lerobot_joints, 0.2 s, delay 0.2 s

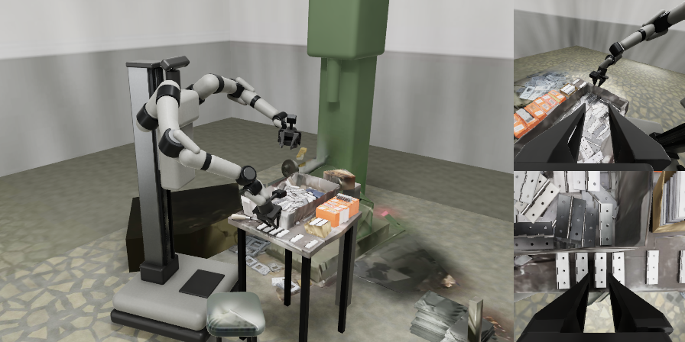R joints -45 45 -64 -89 22 31 -33, 479 -137 29, 19 37 -91, 94 -34 6, 29. L joints -36 76 -48 -104 62 -14 -63, 431 168 258, 14 -96 -24, -98 -17 9, 36. Camera 985 -1639 832, -34 88 -34, 93 36 0
{"right_j1.pos": -45.5, "right_j2.pos": 44.5, "right_j3.pos": -64.4, "right_j4.pos": -88.6, "right_j5.pos": 22.5, "right_j6.pos": 30.6, "right_j7.pos": -32.7, "right_grip.pos": 32, "left_j1.pos": -36.1, "left_j2.pos": 76.4, "left_j3.pos": -47.9, "left_j4.pos": -104.0, "left_j5.pos": 61.6, "left_j6.pos": -14.1, "left_j7.pos": -62.5, "left_grip.pos": 40}

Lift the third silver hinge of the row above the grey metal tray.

{"right_j1.pos": -44.6, "right_j2.pos": 43.8, "right_j3.pos": -63.8, "right_j4.pos": -87.3, "right_j5.pos": 21.7, "right_j6.pos": 30.5, "right_j7.pos": -32.6, "right_grip.pos": 33, "left_j1.pos": -36.1, "left_j2.pos": 76.4, "left_j3.pos": -47.9, "left_j4.pos": -104.0, "left_j5.pos": 61.6, "left_j6.pos": -14.1, "left_j7.pos": -62.5, "left_grip.pos": 40}
